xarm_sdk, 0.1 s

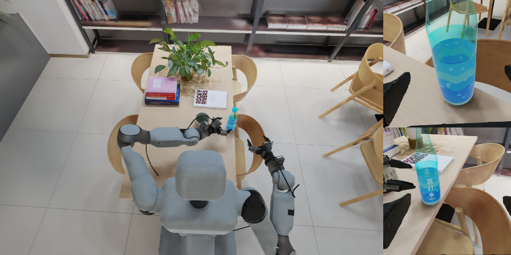R 419 -325 166, 92 28 -27, 28 -96 -2, 100. L 553 -178 94, 53 -76 -37, -82 -57 -1, 100. Camera -186 9 1271, 51 3 -86, 4 -100 -2
right.set_servo_cartesian([418.8, -325.2, 165.7, -175.5, -74.3, 12.2])
right.set_gripper_position(850)
left.set_servo_cartesian([553.3, -177.8, 94.3, -179.1, -68.4, -55.9])
left.set_gripper_position(843)

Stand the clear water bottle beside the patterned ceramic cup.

left.set_servo_cartesian([572.1, -205.2, 80.3, -179.6, -68.5, -55.2])
left.set_gripper_position(850)
